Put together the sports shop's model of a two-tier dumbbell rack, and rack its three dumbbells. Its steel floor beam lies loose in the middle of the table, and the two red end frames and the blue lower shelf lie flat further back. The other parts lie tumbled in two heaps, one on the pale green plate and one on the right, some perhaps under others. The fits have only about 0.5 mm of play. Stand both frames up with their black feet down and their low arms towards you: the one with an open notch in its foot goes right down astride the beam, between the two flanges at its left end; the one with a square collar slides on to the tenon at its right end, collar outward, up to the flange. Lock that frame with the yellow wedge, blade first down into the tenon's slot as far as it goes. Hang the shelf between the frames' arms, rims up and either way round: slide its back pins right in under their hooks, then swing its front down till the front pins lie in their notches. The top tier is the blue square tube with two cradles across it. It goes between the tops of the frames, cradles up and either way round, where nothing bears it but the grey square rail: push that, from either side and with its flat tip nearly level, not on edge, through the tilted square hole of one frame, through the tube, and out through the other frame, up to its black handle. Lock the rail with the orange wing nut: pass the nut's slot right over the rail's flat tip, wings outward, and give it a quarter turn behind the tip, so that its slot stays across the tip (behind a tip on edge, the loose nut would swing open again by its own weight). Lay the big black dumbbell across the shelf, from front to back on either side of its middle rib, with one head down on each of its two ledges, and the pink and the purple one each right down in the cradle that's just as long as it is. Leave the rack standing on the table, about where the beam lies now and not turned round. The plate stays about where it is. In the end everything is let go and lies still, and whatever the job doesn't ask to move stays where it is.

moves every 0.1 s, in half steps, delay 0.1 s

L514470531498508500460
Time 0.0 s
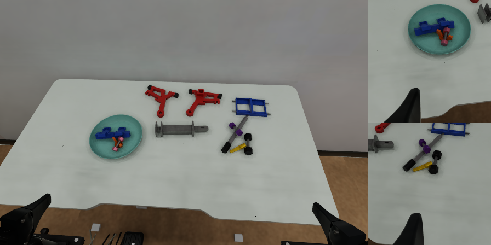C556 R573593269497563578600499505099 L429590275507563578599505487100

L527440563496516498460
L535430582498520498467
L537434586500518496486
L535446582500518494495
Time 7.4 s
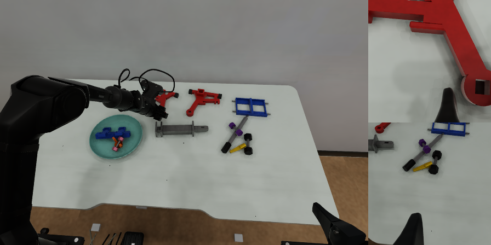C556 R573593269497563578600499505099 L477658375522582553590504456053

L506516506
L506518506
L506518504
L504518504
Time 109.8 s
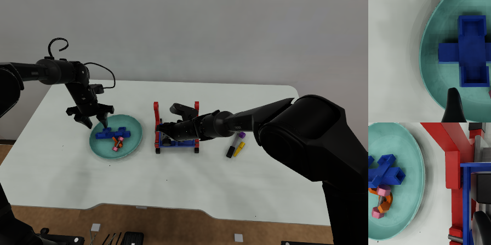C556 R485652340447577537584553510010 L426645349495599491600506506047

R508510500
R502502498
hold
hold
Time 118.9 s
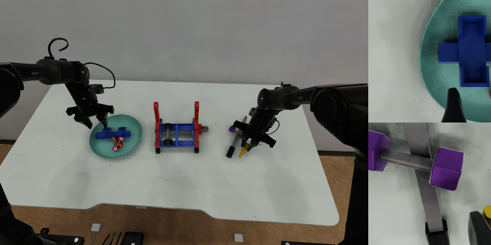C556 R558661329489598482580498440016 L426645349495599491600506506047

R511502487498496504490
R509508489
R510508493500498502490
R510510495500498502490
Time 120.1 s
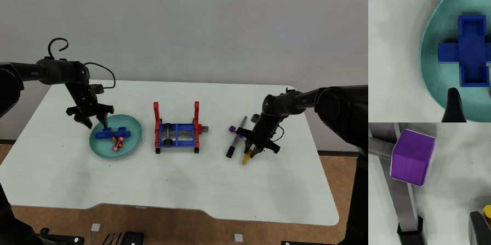C556 R560664324487597479583499445016 L426645349495599491600506506047

R506500500
R504500500
hold
hold
hold
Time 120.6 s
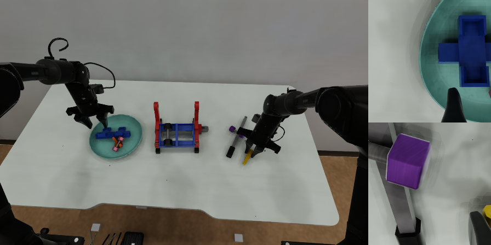C556 R561664324487597479583499444016 L426645349495599491600506506047

R500506500
R500512500
R500518500
R500518502504500500490
R500512502
R500506502
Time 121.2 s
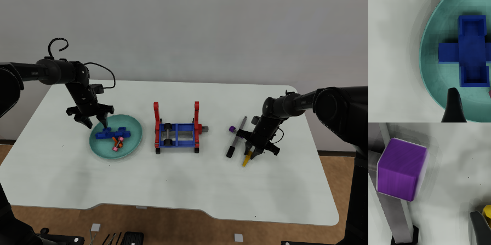C556 R561667324487597479583499444016 L426645349495599491600506506047

R498504502
R498504500
R500504500
R500504500
R498504500
R498504500
R500504500
R500494506502500500516
R501486510502500502516
R505474512502500500513
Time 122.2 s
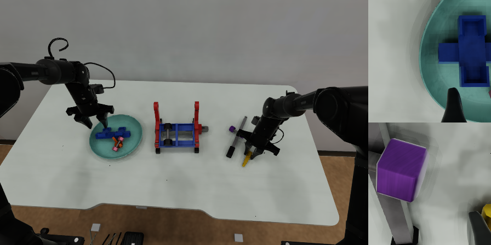C556 R561667324487597480583500444023 L426645349495599491600506506047

R509462516
R515438521496500502500
R519418527490498505500
R517432525479498511500
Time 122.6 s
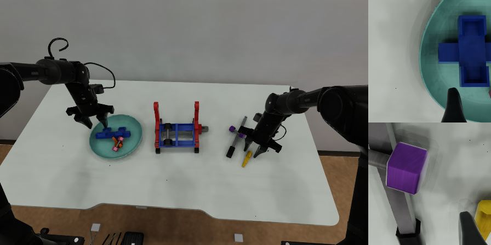C556 R562662326485596478582500443030 L426645349495599491600506506047

R513456517469498518500
R508480506475498515500
R502494494482498509500
R498496492492498504500
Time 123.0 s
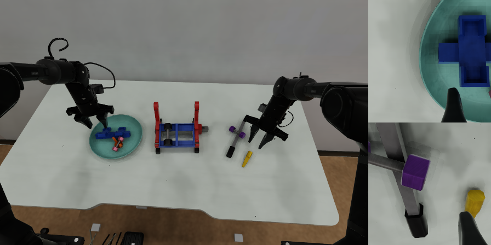C556 R564656329478592467582499443030 L426645349495599491600506506047

R498494498
R498492500
R498494500
R498494502
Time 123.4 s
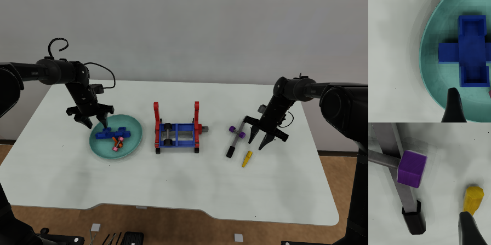C556 R564656328477591465583499444030 L426645349495599491600506506047

R500496502
hold
hold
hold
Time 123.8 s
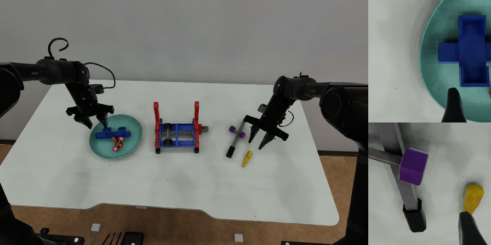C556 R564655328477591465583499444030 L426645349495599491600506506047

R496518492500500500506
R491530486500500500506
R489540485
R487542485
R487536487
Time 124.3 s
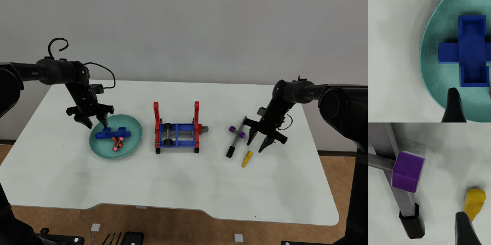C556 R564658327477591465583499444036 L426645349495599491600506506047

R487528491
R489524491
R492524492
R491524490
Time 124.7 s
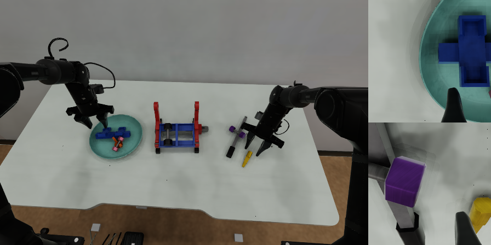C556 R562662325477591465582499443036 L426645349495599491600506506047

R491524490
R492518492
R494512494
R496508496
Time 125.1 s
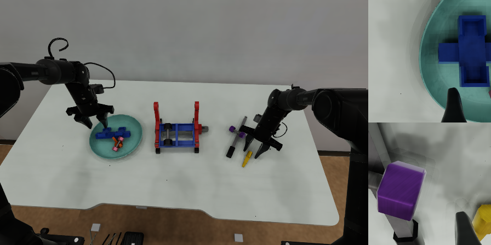C556 R562665324477591465582499443036 L426645349495599491600506506047

R496508496
R496508496
R496506496
R498506496
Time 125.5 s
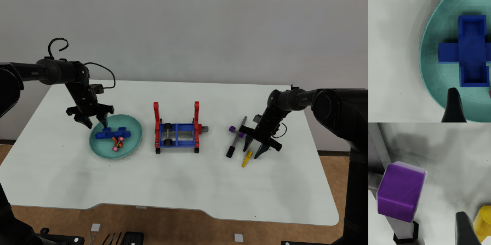C556 R562665324477591465583499444036 L426645349495599491600506506047

R498504498
hold
hold
R500500500500498500464
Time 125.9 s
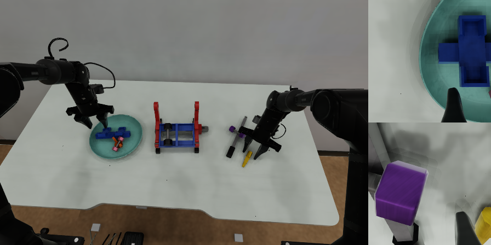C556 R561666324477591465583499444036 L426645349495599491600506506047

R500500500498498500464
R500500500498500500479
R500498500500500500485
R500500500500500500485
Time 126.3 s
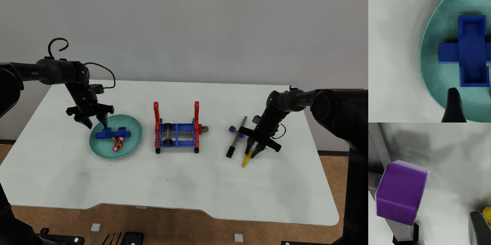C556 R561666324477591465583499444016 L426645349495599491600506506047

R500500500500500500485
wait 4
R500470500
R500442500502498498490
R477428511516494503490
R455424524532490508490
R444436531543486510490
R436446538549486509490
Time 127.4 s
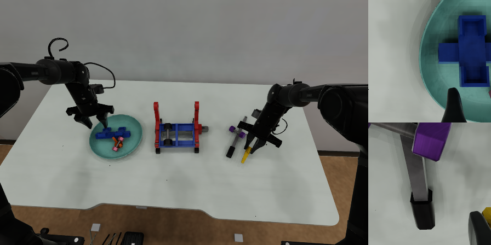C556 R557657325476593472585506448016 L426645349495599491600506506047

R438452539551486509490
R438452539550486507490
R442450539550486507490
R442450541550488505490
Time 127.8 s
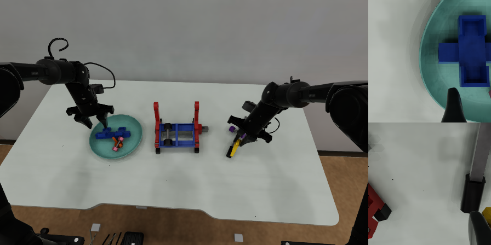C556 R547652330473596493589521459016 L426645349495599491600506506047

R444450541552488505490
R446450543554490503490
R450450543554490501490
R454448545554492499490
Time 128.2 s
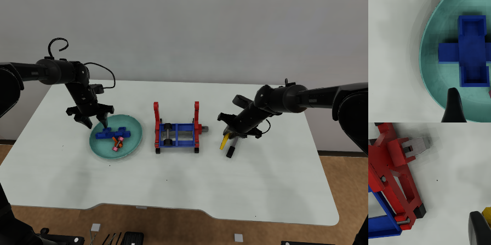C556 R538647335471595515591532472016 L426645349495599491600506506047

R458450546554492497490
R461450548554494495490
R464458546552496491490
R468464546551496487490
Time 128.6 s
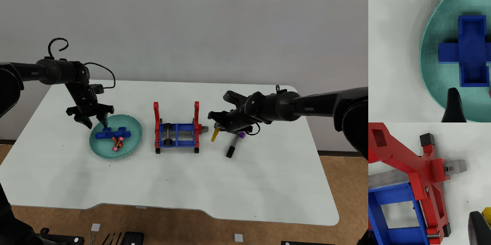C556 R530643341471588537592536486016 L426645349495599491600506506047

R474466545551498483490
R479468547551500481490
R481472549549502477490
R483478549549504473490
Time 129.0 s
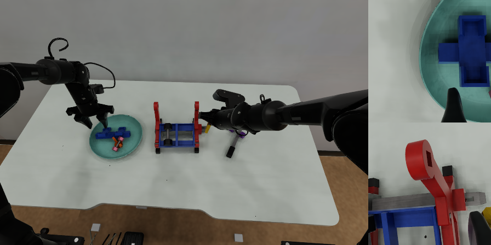C556 R525639348477579557595530498016 L426645349495599491600506506047

R488488543544506470490
R492490540542506468490
R494500534536506470490
R498504528529506474490
